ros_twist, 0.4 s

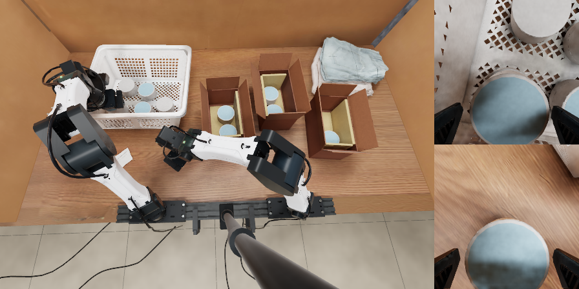R 214 170 40, 22 29 -93, 80 -60 1, 90. L 408 443 86, 33 4 -94, 10 -99 0, 90. Camera -27 33 790, 34 -1 -94, -3 -100 0

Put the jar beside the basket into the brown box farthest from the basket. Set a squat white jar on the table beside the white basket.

right_twist: {linear: {x: 0.007, y: 0.016, z: 0.049}, angular: {x: 0.10, y: -0.04, z: -0.02}}
right_gripper: {position: 0.049}
left_twist: {linear: {x: 0.009, y: 0.008, z: 0.045}, angular: {x: 0.03, y: -0.07, z: 0.02}}
left_gripper: {position: 0.048}
